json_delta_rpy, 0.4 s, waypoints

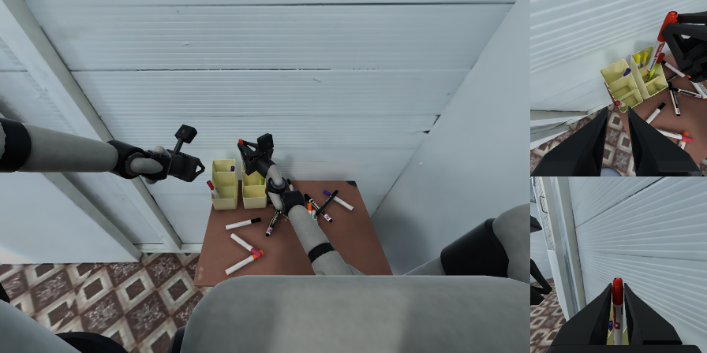R 600 135 250, 70 68 23, 70 -71 -2, 18. L 519 269 225, 64 -30 -71, -43 -90 -1, 29. Base. Camera 63 58 654, 70 0 -72, 0 -100 0

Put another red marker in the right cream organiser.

{"right": {"position": {"x": 1.4, "y": -3.0, "z": -50.0}, "rotation": {"roll": -0.2, "pitch": 0.9, "yaw": 0.3}, "grip": 0.00}, "left": {"position": {"x": 0.2, "y": 0.2, "z": 0.1}, "rotation": {"roll": 0.0, "pitch": -0.1, "yaw": 0.0}, "grip": 0.33}}
